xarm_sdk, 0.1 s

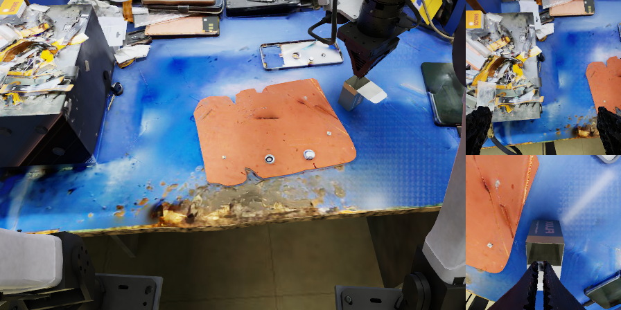R 387 -184 89, -3 0 -100, 64 -77 -2, 8. L 275 273 318, 49 -1 -87, 0 -100 1, 94. Camera -82 -3 545, 53 6 -85, 6 -100 -3
right.set_servo_cartesian([386.6, -183.8, 88.6, -178.8, 1.6, 39.7])
right.set_gripper_position(68)
left.set_servo_cartesian([275.2, 273.4, 317.9, 179.2, -29.6, 0.7])
left.set_gripper_position(850)

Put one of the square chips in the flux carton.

right.set_servo_cartesian([387.4, -186.7, 97.1, -180.0, 0.4, 39.9])
right.set_gripper_position(27)
left.set_servo_cartesian([275.1, 273.4, 318.0, 179.1, -29.6, 0.7])
